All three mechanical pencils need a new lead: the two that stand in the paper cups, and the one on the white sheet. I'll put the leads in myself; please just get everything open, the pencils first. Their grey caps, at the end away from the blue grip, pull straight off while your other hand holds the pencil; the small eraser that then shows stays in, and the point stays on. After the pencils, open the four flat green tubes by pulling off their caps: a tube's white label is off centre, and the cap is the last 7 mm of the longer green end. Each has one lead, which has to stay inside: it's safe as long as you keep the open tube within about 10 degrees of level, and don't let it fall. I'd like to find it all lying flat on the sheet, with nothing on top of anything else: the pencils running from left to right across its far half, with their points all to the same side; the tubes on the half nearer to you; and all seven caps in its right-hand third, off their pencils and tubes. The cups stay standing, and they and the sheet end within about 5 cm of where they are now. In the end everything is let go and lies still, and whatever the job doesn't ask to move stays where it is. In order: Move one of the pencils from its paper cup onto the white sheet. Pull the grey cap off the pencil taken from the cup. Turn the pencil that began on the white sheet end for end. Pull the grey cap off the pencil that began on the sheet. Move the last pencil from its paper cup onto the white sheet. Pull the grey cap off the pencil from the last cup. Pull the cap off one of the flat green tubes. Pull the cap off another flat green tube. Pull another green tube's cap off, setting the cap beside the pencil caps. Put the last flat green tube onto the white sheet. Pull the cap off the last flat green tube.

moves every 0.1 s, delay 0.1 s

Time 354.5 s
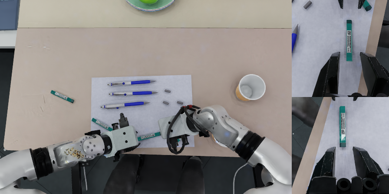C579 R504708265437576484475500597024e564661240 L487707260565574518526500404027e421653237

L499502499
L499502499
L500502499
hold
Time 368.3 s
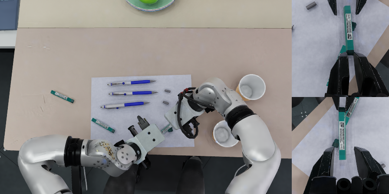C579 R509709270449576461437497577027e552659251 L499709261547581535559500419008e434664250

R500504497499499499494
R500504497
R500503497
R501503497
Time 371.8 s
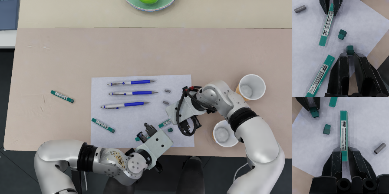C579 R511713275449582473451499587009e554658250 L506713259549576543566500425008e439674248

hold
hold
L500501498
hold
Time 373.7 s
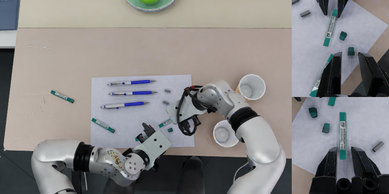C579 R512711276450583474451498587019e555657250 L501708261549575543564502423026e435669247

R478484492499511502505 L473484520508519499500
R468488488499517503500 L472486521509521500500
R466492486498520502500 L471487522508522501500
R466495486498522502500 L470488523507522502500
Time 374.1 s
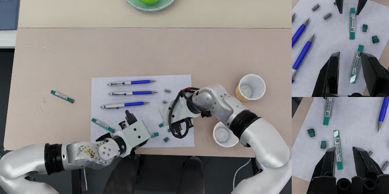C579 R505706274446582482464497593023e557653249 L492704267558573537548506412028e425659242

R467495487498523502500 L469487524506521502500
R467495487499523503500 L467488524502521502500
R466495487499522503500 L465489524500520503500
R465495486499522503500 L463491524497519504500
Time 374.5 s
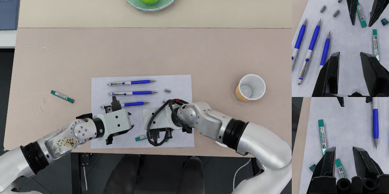C579 R494705271440580497491497600023e556652250 L482700273566572522523509403028e420652237

R467496487499522502500e484520508 L461494522494518504500
R468498487499523502500e481525508 L470499517493515504500
R470497489500522502500 L478502513493512503500
R480496494500515501500 L487502507496507502500
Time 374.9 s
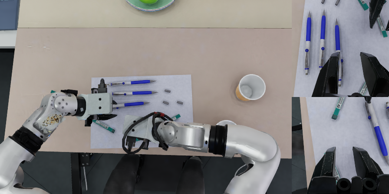C579 R481704267440579515521497598023e550658253 L471699279566575499499500400028e422652240

R483498494499513501500 L493500506
R484500495499513502500 L495498504
R482501493499513503500 L498497504
R488500497500510502500 L498497504
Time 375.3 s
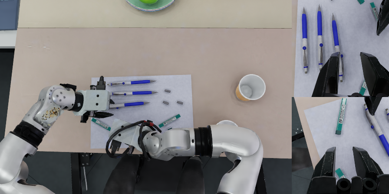C579 R475704265442578523533497594023e544662255 L470700280565576496495498400028e423653242

R490500498500511502500 L498497504
R491502499499512502500 L499498504
R492502498499510502500 L499498503
R494503500499506502500e494515495 L499498502
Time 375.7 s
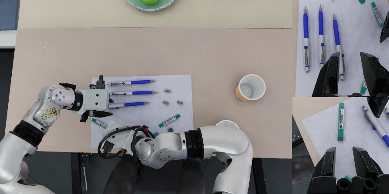C579 R472705264445578531546497589023e540667254 L470700280565576497496499400028e423653242

R496505500499502502500e497513495
R496506501
R496504502
R496503500
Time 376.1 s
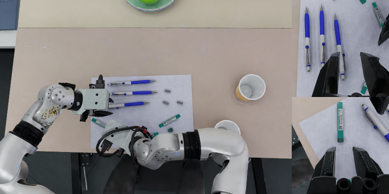C579 R471707265445577532549498587023e539670254 L470699281565576497496499400028e423653242

R497502498
R497501497
R498500497
R498500497
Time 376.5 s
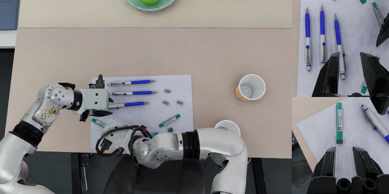C579 R471708265445577532548498587023e538670253 L469699281565576497496499400028e423653242

R498500497
R498499498
R498499498
R499499499
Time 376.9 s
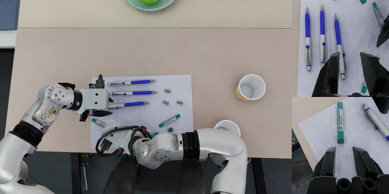C579 R471708265445577531548499588023e538670253 L469699281565576497496499400028e423653242

hold
hold
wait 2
R496506501
R492512503
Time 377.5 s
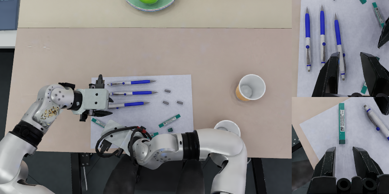C579 R470708265444577531548499588023e538671253 L469699281565576497496499400028e423653242

R491517505
R493518504
R497514503
R500510502
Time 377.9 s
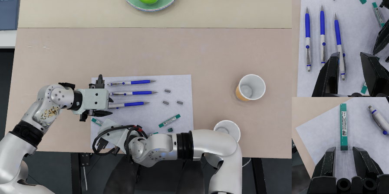C579 R467713266444577531548499587023e536673253 L469699281565576497496499400028e423653242

R501506500
R501504500
R501502500
R501502500
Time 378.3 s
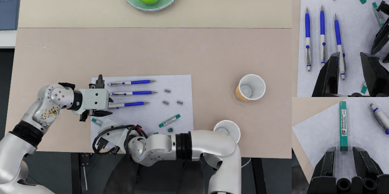C579 R467714266444577532549499587023e535673252 L469699281565576497496499400028e423653242

R500502499
R500502499500499499477
R501502500500499499477
R501501500500499499488
R500500500500500500492
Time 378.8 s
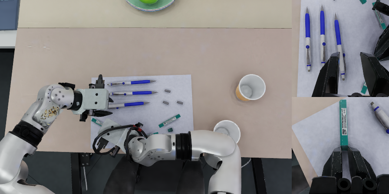C579 R467714266444577531548499588009e535673252 L469699281565576497496499400028e423653242

R500500500500500500492
R500500500500500500492
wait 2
R503495501
R505489502
R516483507499496499492
R525480512499493499492
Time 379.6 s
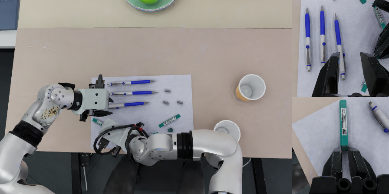C579 R470712267445578531547499588009e538671253 L469699281565576497496499400028e423653242

R523484510499493500492
R522488508499490500492 L508502498500503501500
R524491510499489500492 L514504496500506501500
R526492515501490499492 L514505496499506501500
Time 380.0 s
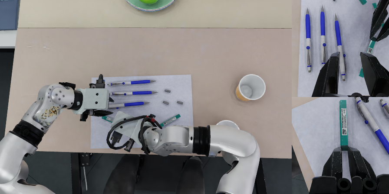C579 R478708270444579524539500592009e545665253 L470699281565576497495500400028e424653242

R520496510500490499492 L513507494499506501500
R517498508500491499492 L510508495499505501500
R517500509501493499492 L510508495499505501500
R514500509501495500492 L509507496499504501500
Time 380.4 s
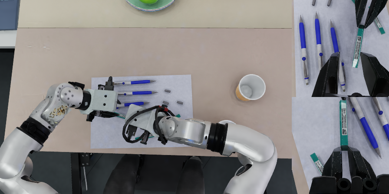C579 R487708273443580516528500596009e552660252 L475701279564576491488499401028e426654244

R511499508501496500492 L507505497499503501500
R509499508501497500492 L505505498
R507500507501496499492 L504506498
R506502506501495499492 L504508498
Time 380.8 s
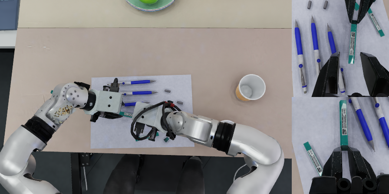C579 R490708275442581513522501597009e554658251 L477702279563577490485499401028e427655245

R507503506501495499492e502503498 L504510498
R507504506501495499492 L504511497
R505501507 L503508497
R502498506 L502505498
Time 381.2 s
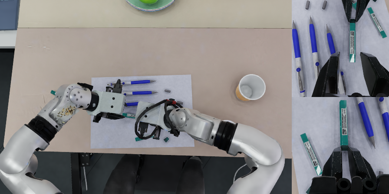C579 R492710275443582509517501599009e554659250 L478704278563577490485499401028e427656246

R500498504 L501504498
R500498504 L501504498
R500498503 L501503497
R500497503 L501503497
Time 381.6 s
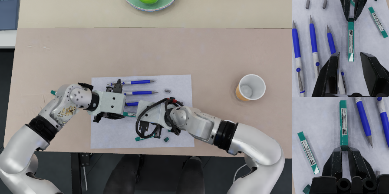C579 R492710276443582509516500599009e554659250 L478704279563577490485499401028e427656246

R500498502 L501503498
R500498502 L500502499
hold
hold
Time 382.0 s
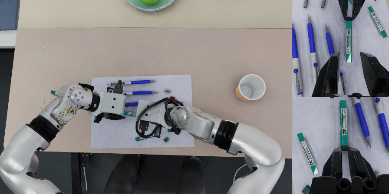C579 R492710276443581510516500599009e554659250 L478705278563577489485498401028e427657246

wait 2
L501506499501500500500
L503512499
L505515499502500499500
L506514499
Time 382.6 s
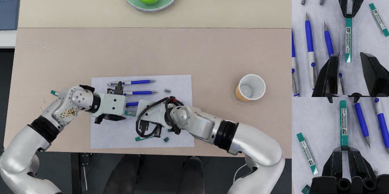C579 R492709276443581510516500599009e555659250 L479708278563577490485499401028e428658246

L504509500
L503506500
L502502500500501500493
L502501499500501500493
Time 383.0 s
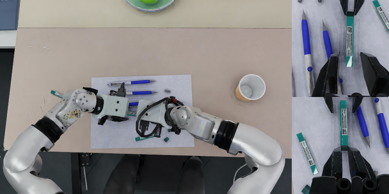C579 R492709276443581510516500599009e555659250 L480711278564577491486500401025e428660246

hold
hold
hold
hold
L501499500500501500479
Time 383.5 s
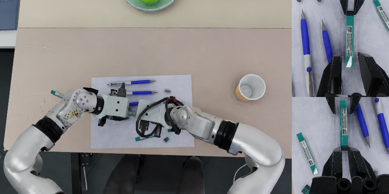C579 R492709276443581510516500599009e555659250 L480711278563577491485500401021e428660246

L501499500500500500479
L501499500500500500491
L500500500500500500492
L500500500500500500492
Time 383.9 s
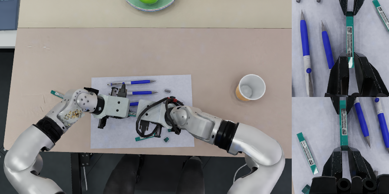C579 R492709276443581510516500599009e555659250 L480711277563577490485500401009e429660246

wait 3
R503500500
R506500499
R509499498
R511500497
R510500497
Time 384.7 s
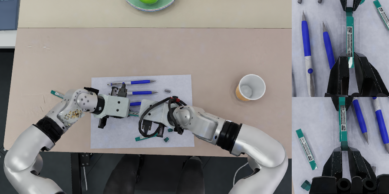C579 R495709277443581511517499599009e556658249 L480711278563577491485501401009e429660247

R508501495
R511499500499503501492 L499501497500502502492
R515497504499507502492 L499502493501504504492
R520497514499510503492 L500505493501505506492
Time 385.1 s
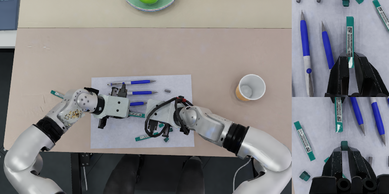C579 R500708277443581513520498598009e559657247 L480711277562578489483500401009e429660247

R523497523500510504492 L500506495501504506492
R523498527500510504492 L500506497501504505492
R522502527500509503492 L500504498501503503492
R519505523500508503492
